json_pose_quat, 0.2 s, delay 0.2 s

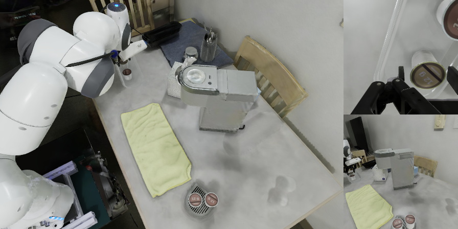R 503 510 45, -3 17 -98, -98 -18 0, 64. Camera 291 -336 888, 27 44 -86, 86 -51 0
{"arm": {"position": [0.503, 0.510, 0.045], "rotation": [0.056, -0.765, 0.638, 0.068], "gripper": 0.064}}

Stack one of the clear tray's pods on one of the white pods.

{"arm": {"position": [0.502, 0.509, 0.046], "rotation": [0.053, -0.765, 0.639, 0.068], "gripper": 0.024}}
